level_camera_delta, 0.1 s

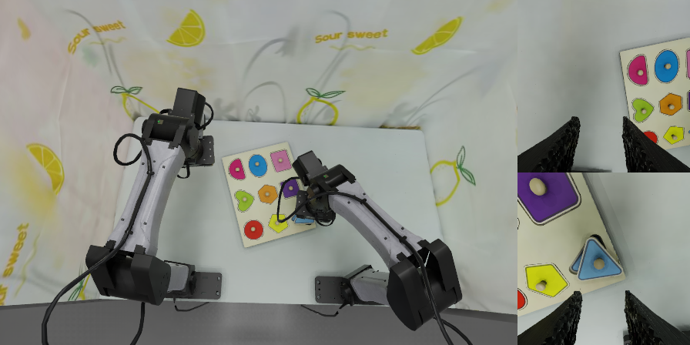R 159 838 197, -1 100 -3, 99 1 -16, 41. L -141 718 314, 2 97 22, 100 -3 6, 42. Camera 910, 2 93 36, 100 -2 0

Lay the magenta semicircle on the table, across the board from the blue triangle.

R498503513506500499501 L500498499500500500499
